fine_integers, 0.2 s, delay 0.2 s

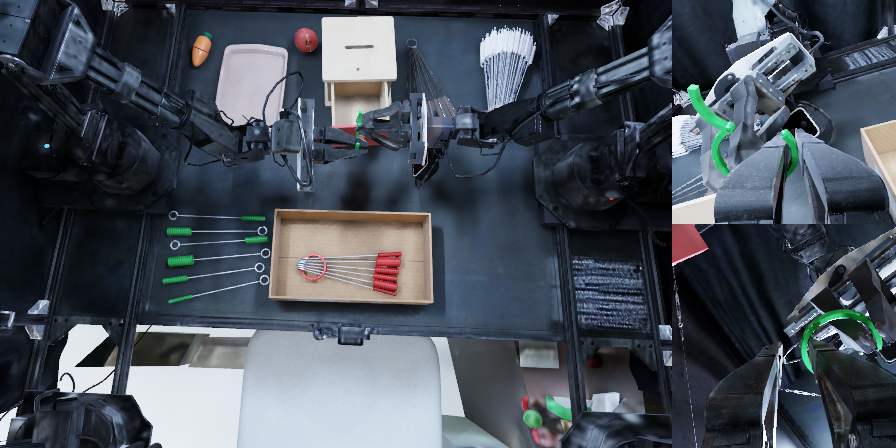R 34 -8 180, 2 100 -8, -90 5 43, 16. L -15 -5 188, 3 -100 -5, -96 -2 -27, 4. Camera -312 20 831, 25 2 -97, 4 -100 -1
3418,-766,17996,-9948,16003,14639,1595,-1476,-510,18779,11269,-14395,13981,391

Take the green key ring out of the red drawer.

3454,-4751,18566,-8172,17646,16457,2928,-1180,-507,18702,11319,-14368,13967,0
